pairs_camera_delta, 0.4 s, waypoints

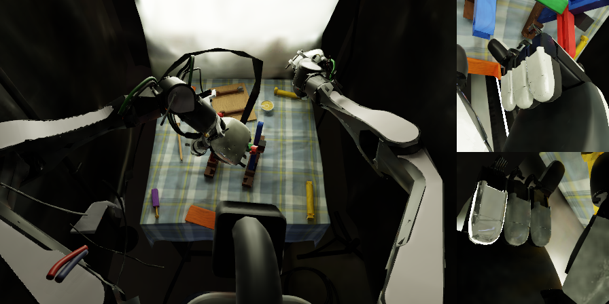R 248 -201 943, -26 41 87, -27 84 -47, 30, tips 44 101 68, 46 44 73, 24 75 6, 38 73 -9, 50 73 -26. L -50 7 737, -43 64 64, 90 30 30, 26, tips 38 -98 72, 39 -46 74, 23 -73 11, 38 -73 -4, 48 -73 -18. Camera 755, 1 -50 -86

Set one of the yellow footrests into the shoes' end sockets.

R: position x=-12 y=+13 z=+22 rotation rx=-0.5 ry=+0.4 rz=-0.4 grip=+7 | L: position x=+1 y=-2 z=-1 rotation rx=+0.2 ry=+0.3 rz=-0.1 grip=+5 thumb thumb_x=+0 thumb_y=+0 thumb_z=+0 index index_x=+0 index_y=+0 index_z=+0 middle middle_x=+0 middle_y=+0 middle_z=+0
